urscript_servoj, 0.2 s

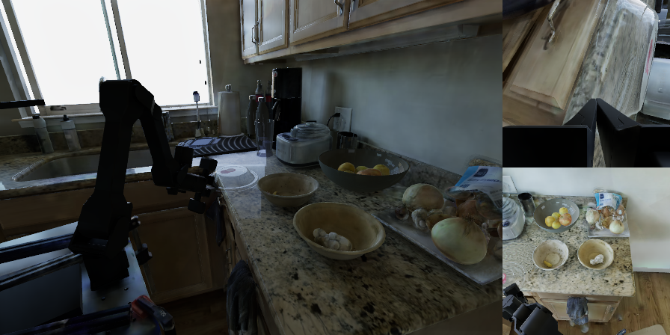R joints 42 118 39 48 18 -80, 367 258 18, 81 31 -50, 46 19 87, 0. Camera 30 -482 397, 52 78 -36, 82 -57 -3
servoj([0.7342, 2.0629, 0.6742, 0.8349, 0.3136, -1.3897])
rq_move(255)

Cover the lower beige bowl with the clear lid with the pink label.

servoj([0.7509, 2.0557, 0.6197, 0.9293, 0.3365, -1.3967])
